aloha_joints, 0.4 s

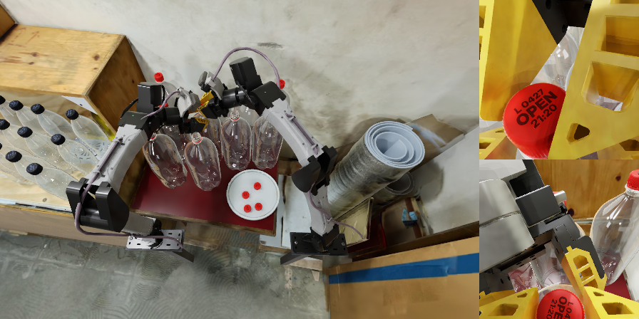R joints 39 125 139 -48 -41 -23, 365 125 351, 7 91 -41, 100 -9 -2, 29. L joints -9 84 76 -30 51 36, 362 126 308, 39 -84 -38, -92 -37 -11, 52. Camera -145 -4 913, 49 0 -87, 2 -100 1
[-0.152, 1.458, 1.334, -0.516, 0.892, 0.637, 0.55, 0.680, 2.174, 2.428, -0.839, -0.720, -0.394, 0.31]

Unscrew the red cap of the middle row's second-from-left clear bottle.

[-0.146, 1.465, 1.335, -0.532, 0.876, 0.632, 0.53, 0.682, 2.202, 2.460, -0.841, -0.739, -0.406, 0.53]
